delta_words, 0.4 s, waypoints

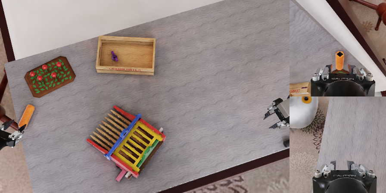R 414 1258 341, -19 98 -6, -46 -4 89, 33. L -443 1319 354, 23 71 67, -94 -1 33, 47. Camera 1458, 0 95 33, 100 0 0

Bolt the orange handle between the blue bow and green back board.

R right 47 down 11 near 8 tipaway 0 close 1 L right 1 tipaway 0 open 1
